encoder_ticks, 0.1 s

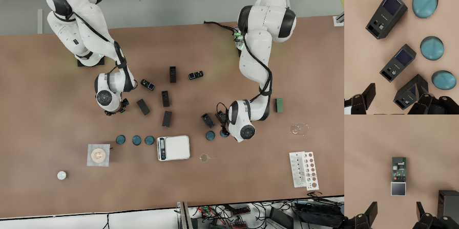R joints 124 24 -92 -150 38 142 151, 377 -332 108, 2 -2 -100, -50 87 -2, 69. L joints -67 28 45 -114 -32 118 -79, 486 278 124, -24 -8 -97, 94 -26 -21, 68. Camera 584 -39 1525, -11 1 -99, 7 100 0
3462,2321,996,343,2485,3663,3767,69,1288,2371,2561,748,1680,3392,1154,68

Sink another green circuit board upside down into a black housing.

3461,2328,998,327,2525,3661,3741,68,1394,2424,2521,844,1578,3257,1139,68
